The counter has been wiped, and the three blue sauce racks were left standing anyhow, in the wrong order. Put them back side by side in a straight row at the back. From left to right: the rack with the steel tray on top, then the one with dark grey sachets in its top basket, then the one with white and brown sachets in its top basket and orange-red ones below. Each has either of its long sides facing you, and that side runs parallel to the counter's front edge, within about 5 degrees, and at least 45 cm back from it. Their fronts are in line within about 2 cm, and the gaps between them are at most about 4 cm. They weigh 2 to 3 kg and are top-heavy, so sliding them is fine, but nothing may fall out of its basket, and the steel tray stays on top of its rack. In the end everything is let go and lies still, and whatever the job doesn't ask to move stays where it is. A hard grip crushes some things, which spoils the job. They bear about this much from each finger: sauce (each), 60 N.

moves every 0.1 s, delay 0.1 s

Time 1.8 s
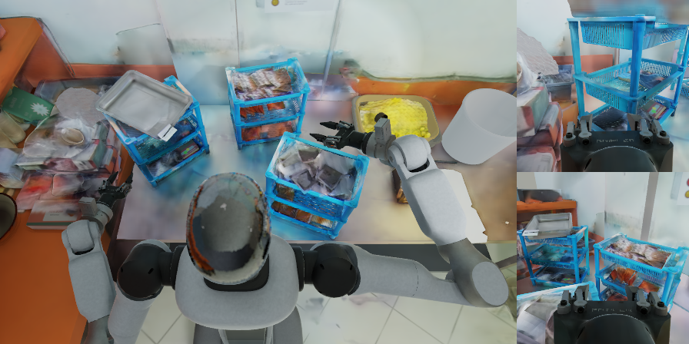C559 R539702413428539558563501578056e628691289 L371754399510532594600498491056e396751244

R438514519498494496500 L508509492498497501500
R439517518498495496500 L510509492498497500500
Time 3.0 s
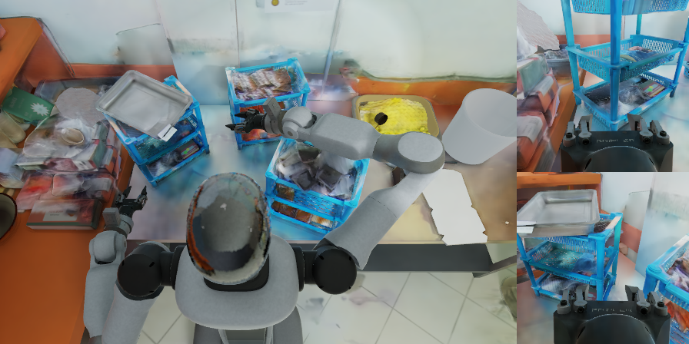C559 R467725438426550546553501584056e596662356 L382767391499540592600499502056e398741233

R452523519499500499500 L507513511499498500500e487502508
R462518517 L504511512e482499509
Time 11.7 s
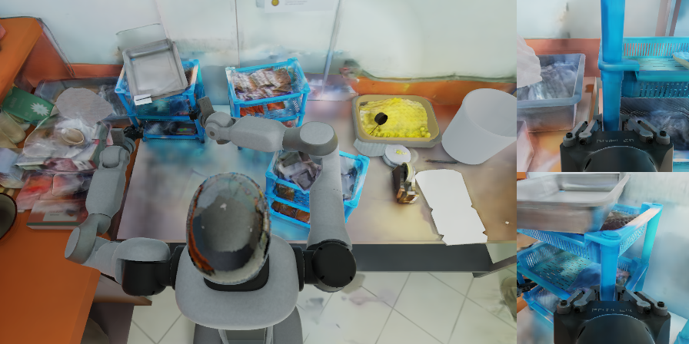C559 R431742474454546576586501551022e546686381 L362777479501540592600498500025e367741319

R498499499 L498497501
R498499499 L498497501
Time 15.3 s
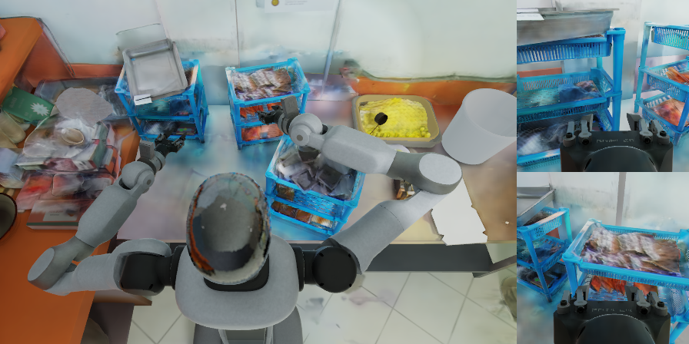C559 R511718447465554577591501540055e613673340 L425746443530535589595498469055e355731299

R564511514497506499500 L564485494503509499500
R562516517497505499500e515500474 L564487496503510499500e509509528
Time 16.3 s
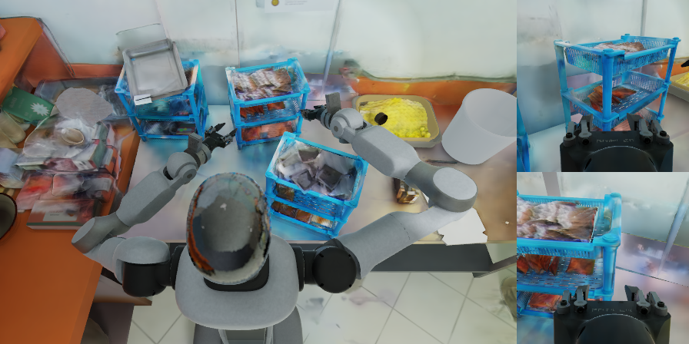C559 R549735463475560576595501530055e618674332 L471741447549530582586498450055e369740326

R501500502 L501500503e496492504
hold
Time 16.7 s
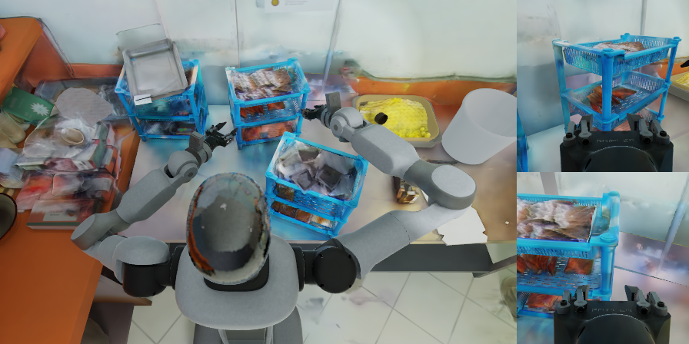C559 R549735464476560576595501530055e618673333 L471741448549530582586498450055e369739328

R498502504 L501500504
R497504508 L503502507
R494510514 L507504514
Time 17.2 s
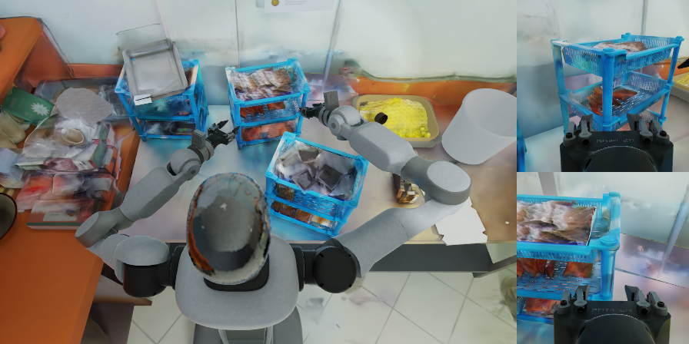C559 R547739470475559577595501530055e614674339 L475742454549529582586498449055e372739333

R493518520 L509509524
R494516518e486498518 L510508521
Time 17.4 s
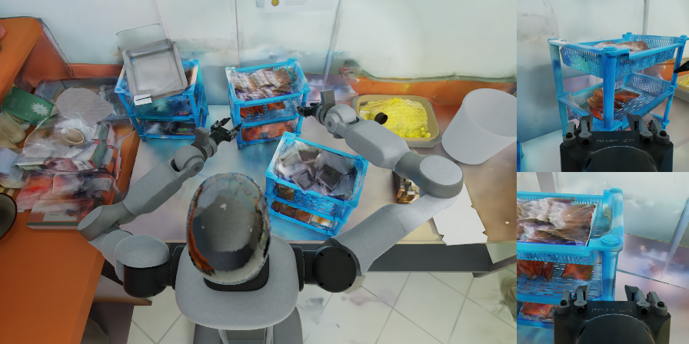C559 R546741473475559577595501530055e612674342 L477743457549529582586498450055e373739336

R496514516e487498516 L508507518
R498509511 L505504512e503494511
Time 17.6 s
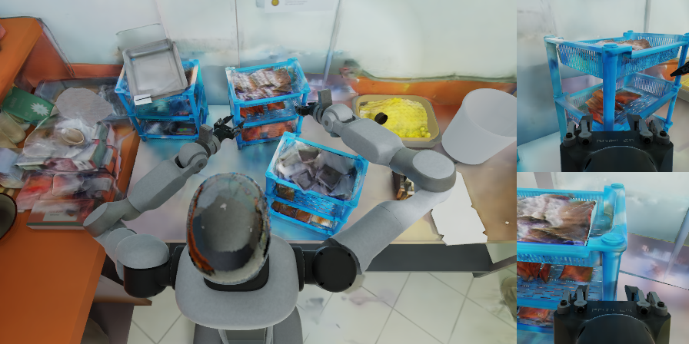C559 R545744476475560576595501530055e610674345 L479745461549529582586498450055e376739338

R499506507 L503502508e499491508
R499504503500500500460 L501501504500500500460
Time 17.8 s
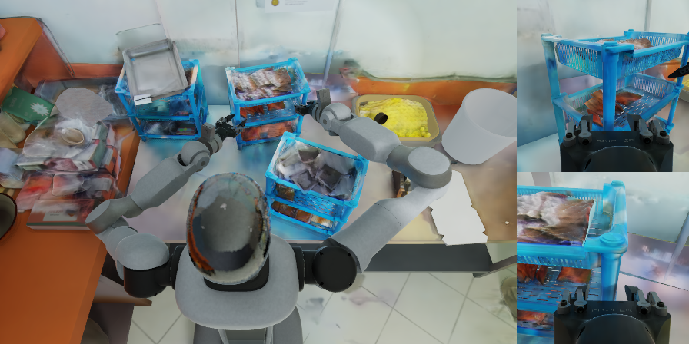C559 R544745478476559577595501530055e609674347 L479745462549529582586498450055e376738340

R500502501500500500460 L500501501500500500460
R500501500500500500460 L500500500500500500460
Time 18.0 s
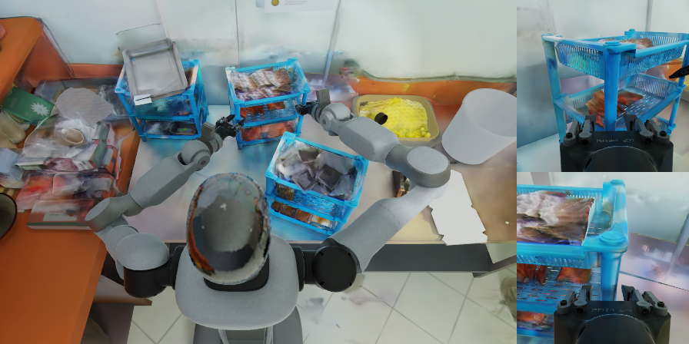C559 R545745478476559577595501530025e609674347 L479745463548529583586498450023e376737341

R500501500500500500474 L501500500500500500475
R499501500500500500476 L501500499500500500479
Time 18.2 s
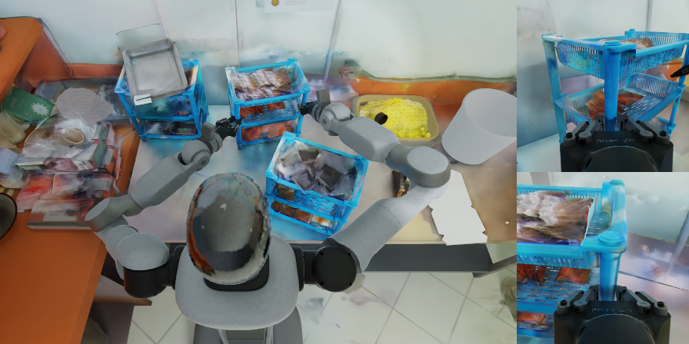C559 R545745478476559577596501530025e609674347 L479745463548529583587498450022e376737341

R499501500500500500476 L501500499500500500479
R499501500500500500476 L501500500500500500479
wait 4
R502501499 L503500500
R505499500 L506499501
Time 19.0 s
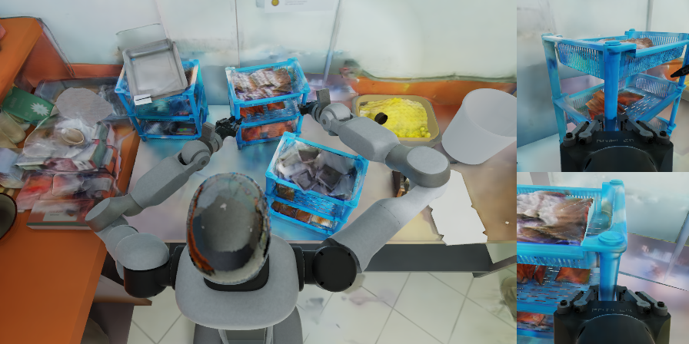C559 R545745478476559577596500530025e609674347 L480745463548529583587498450022e377738341

R513497500500501501490 L514497503500502500490
R520496500501502501490 L520496504500503500490e507494514
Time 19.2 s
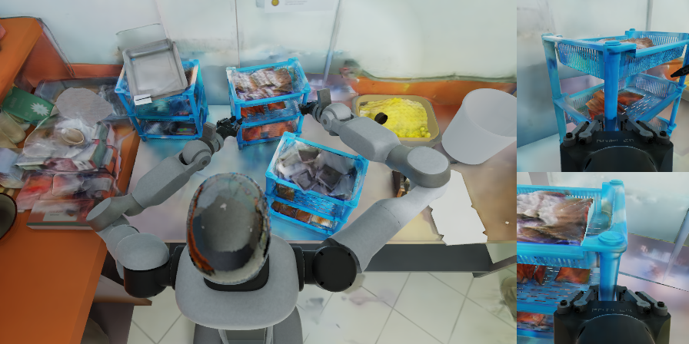C559 R548745478477559577596501529025e610674346 L483745463549530582586499449022e378737343

R528495500501503501490 L527494506500504499490e511494519
R533495501502504501490 L532493508500504499490
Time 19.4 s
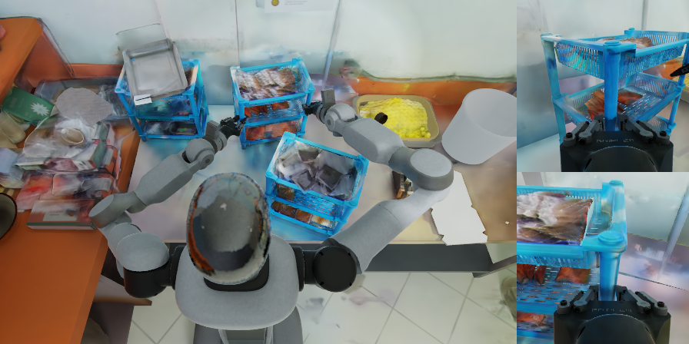C559 R552745478478559578596501527025e612675344 L486745464551530581585499447022e380737346

R536496501502504501490 L535493510501504499490
R537496500502504501490 L535494511501504499490
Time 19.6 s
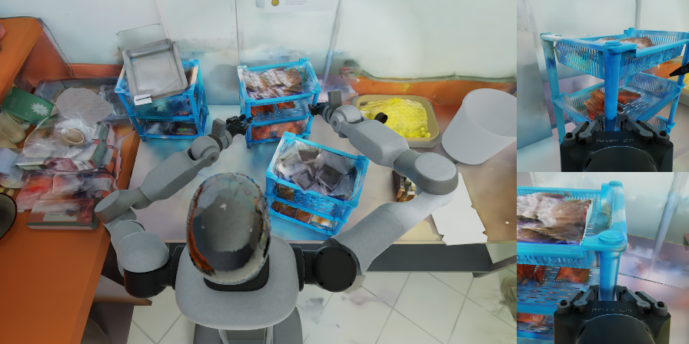C559 R560745478480558579597501524025e614675341 L494745465553530579583498445022e384737349

R536496499502504501490 L535494511501504499490
R536497499501504501490 L535494511501504500490e520492522
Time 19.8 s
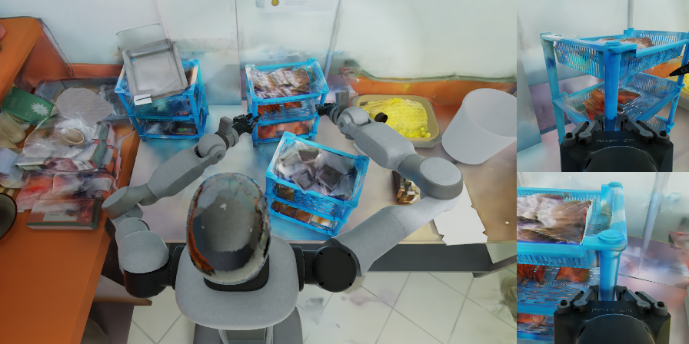C559 R567745477482557580598501521025e616676338 L501745467555530578582498443022e389737353

R536495499501504501490 L535494511501504500490e520490522
R536495499501504501490 L535494511501504499490
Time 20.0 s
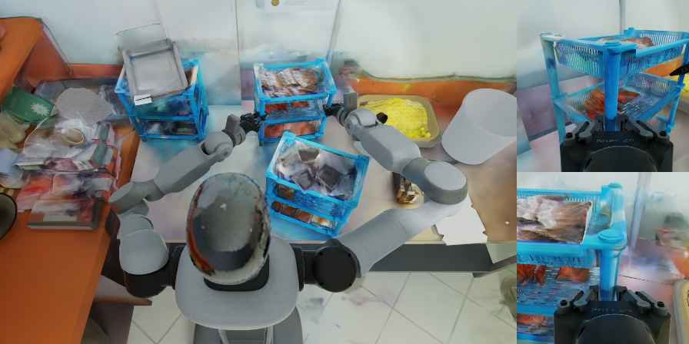C559 R575745477485556581598501518025e618676335 L508745468557531576580499440022e393736357

R535494499501504501490 L536494511501504499490
R532494500501504501490 L532494510501504499490
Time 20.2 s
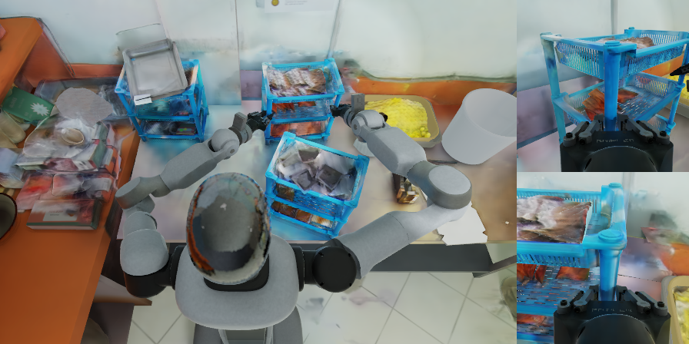C559 R583745476487556582599501515025e619677332 L516745470560530574578498438022e398735360

R520494500501503500490 L521494507
R515493501501502500490 L517493506
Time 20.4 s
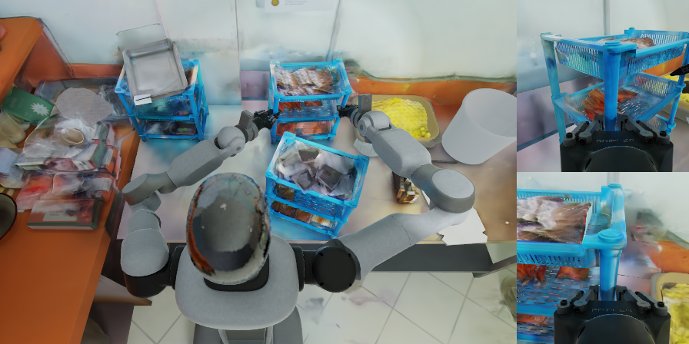C559 R588745476489556582599501513025e620677330 L521745471561530573577498436022e402734362

R515493501502502501490 L517493506501502499490
R515493500 L518492505e508488511
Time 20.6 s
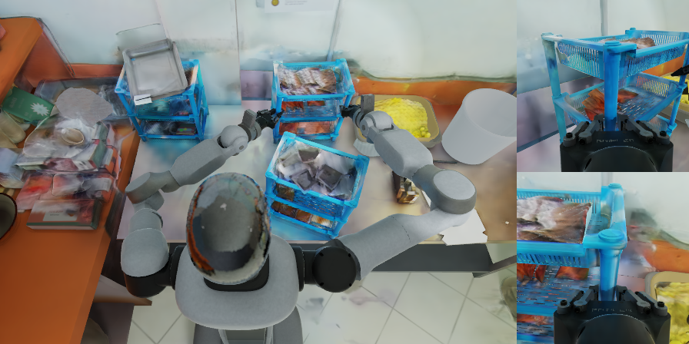C559 R592744475491556582599501511025e621678329 L525745472562530572576498435022e405733364

R512493501 L514492505e506487510
R509493502501501501490 L511492504501501499490
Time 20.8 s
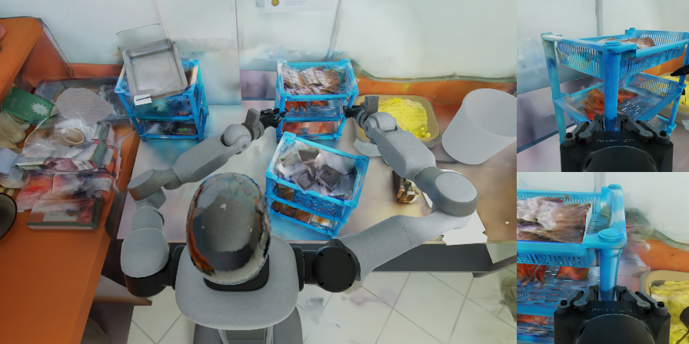C559 R594744475491555583599501510025e621678328 L527745472562531572576498435022e406732366

R506494501 L509492504
R505494501 L508492503501501499490
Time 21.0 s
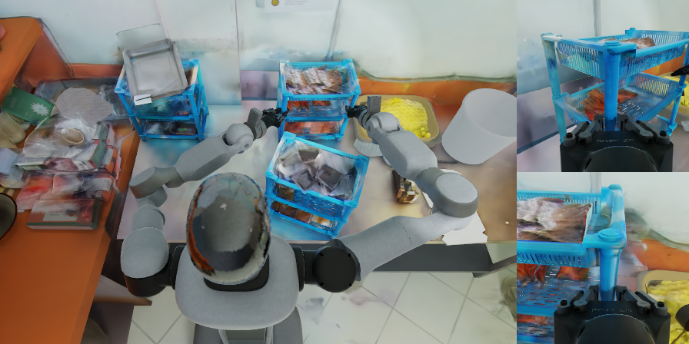C559 R596744475492555583600501510025e621678328 L528745473563531572576498434022e407731367

R505494501 L507491502
R504495501501501500490 L506491502
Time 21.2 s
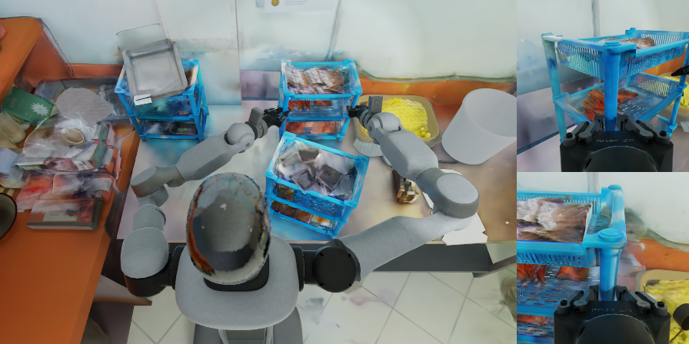C559 R597744475492555583600501509025e621678327 L530745473563531571575498434022e408730367

R504495501 L507491502501501499490e501490506
R504495501 L507492503e500488507
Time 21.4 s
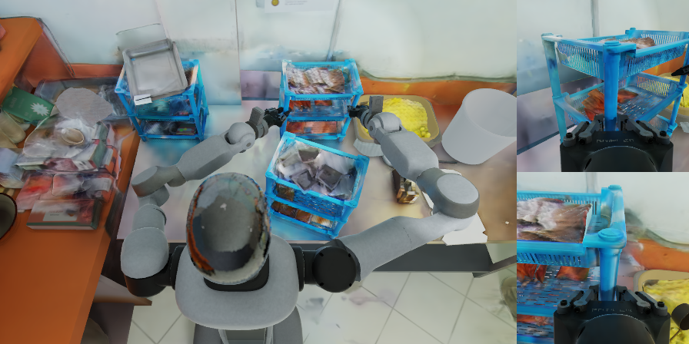C559 R598744475493555583600500508025e621678327 L530745473563531571575498434022e408729368

R503495500 L506492502
R501495500 L504492502
